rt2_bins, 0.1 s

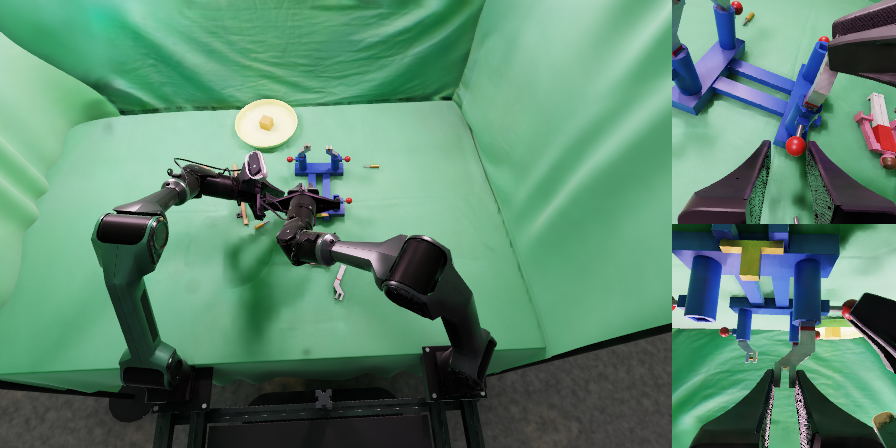R 392 12 126, 87 -4 -50, 3 100 -3, 16. L 405 79 62, 7 -81 -58, -95 -24 21, 30. Camera -89 -36 883, 45 -2 -89, -3 -100 1

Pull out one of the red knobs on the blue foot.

0 128 128 128 128 128 128 250 128 128 128 128 128 128 178
